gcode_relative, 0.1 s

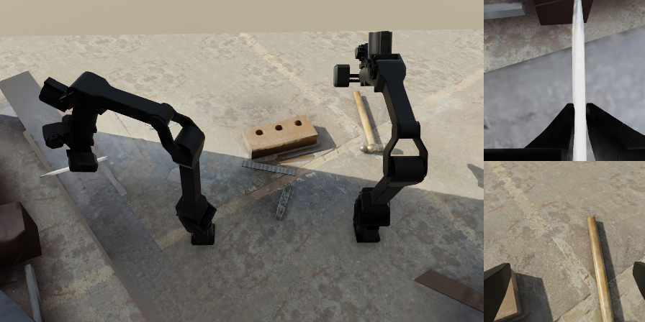R 356 -232 276, 76 0 -66, -2 -100 -1, 86. L 68 540 243, -16 37 -91, 94 35 -2, 7. Camera -685 114 1097, 66 0 -75, -1 -100 -1

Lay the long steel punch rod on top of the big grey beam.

T2 G91 G1 X-0.6 Y-0.1 Z-1.4 A0.0 B0.0 C0.0 S0.0
